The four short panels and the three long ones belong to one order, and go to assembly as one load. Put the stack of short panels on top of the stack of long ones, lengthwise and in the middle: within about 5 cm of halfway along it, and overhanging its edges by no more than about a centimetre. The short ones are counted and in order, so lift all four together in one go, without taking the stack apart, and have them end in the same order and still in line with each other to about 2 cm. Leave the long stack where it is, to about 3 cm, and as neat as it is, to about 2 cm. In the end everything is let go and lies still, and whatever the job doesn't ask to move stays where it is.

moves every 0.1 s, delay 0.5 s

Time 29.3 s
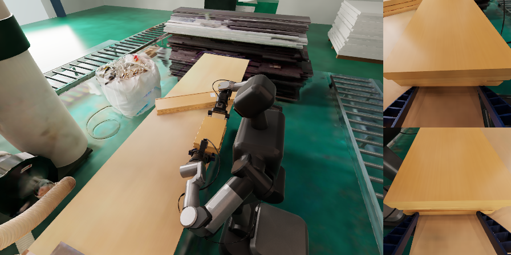C543 R545728503475557422405500531102e607657520 L521729440527549583595500469103e506687317

R506498491e502490500 L510495502
R508498490e502489500 L513495501
R509498490 L514496500
R506498490 L512496501
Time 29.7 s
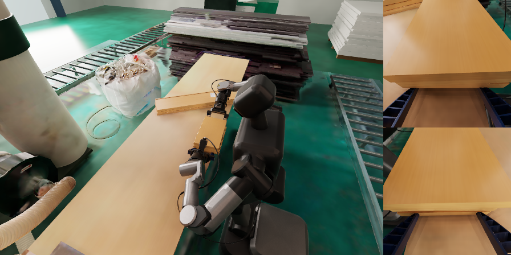C543 R545729503474559423405500531102e607656520 L521730441526551582595501469103e506688318

R506498490497499500500 L511496501
R506498490497499500500 L511496501
R507498490 L512496501
R505498490 L510496501
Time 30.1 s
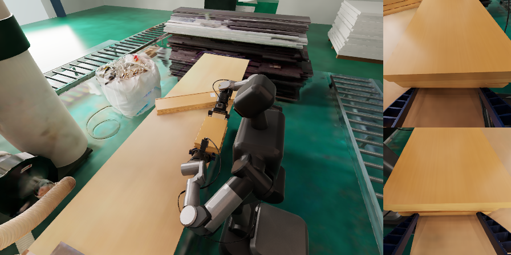C543 R547729503474559424405499532102e608653520 L523729441526551582595501469102e506688318

R505498490 L509496501
R505498490 L509496501
R505498490 L510495501
R505498490 L509495501
